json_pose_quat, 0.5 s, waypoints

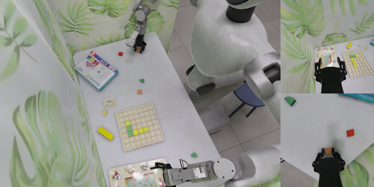R 233 -365 16, 18 17 -97, 69 -72 0, 34. L 428 378 242, 78 -14 -60, -17 -99 1, 71. Camera 482 351 985, -14 -39 -91, -94 34 0
{"right": {"position": [0.233, -0.365, 0.016], "rotation": [0.048, -0.920, -0.370, -0.118], "gripper": 0.034}, "left": {"position": [0.428, 0.378, 0.242], "rotation": [0.043, 0.892, -0.075, 0.443], "gripper": 0.071}}

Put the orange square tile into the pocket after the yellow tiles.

{"right": {"position": [0.235, -0.363, 0.018], "rotation": [0.049, -0.919, -0.373, -0.121], "gripper": 0.014}}
